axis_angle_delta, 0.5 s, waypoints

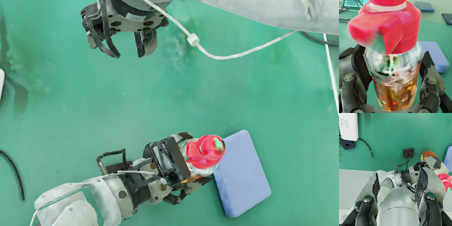R 407 58 304, 0 -2 -100, 9 -100 2, 56. L 272 -121 124, 37 -93 -3, -93 -37 0, 73. Camera 154 201 852, 25 -35 -90, -10 -94 33

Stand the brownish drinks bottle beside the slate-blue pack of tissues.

right position: 0.0 0.0 0.0; rotation: -0.49 -0.75 0.45 0.1; gripper: 5.6
left position: -1.9 -2.6 -0.4; rotation: -0.58 -0.29 -0.76 1.7; gripper: 3.4
